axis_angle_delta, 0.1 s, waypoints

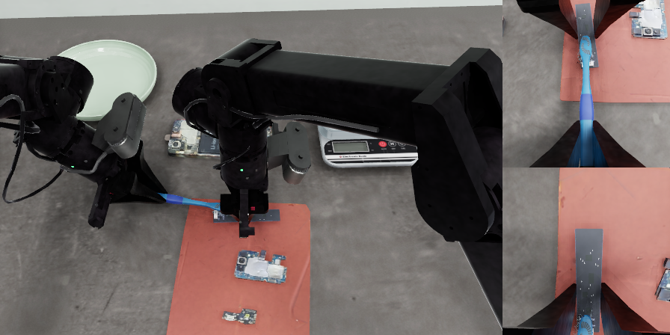R 331 2 15, -2 -1 -100, -100 6 2, 19. L 345 119 46, -7 -66 -75, -99 14 -3, 10. Camera -75 21 612, 63 -5 -78, -7 -100 0

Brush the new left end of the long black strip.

right rotation: -0.14 0.66 0.74 0.3; gripper: 1.5
left position: 0.9 0.1 -0.2; rotation: 1.00 -0.04 0.05 0.5; gripper: 0.0
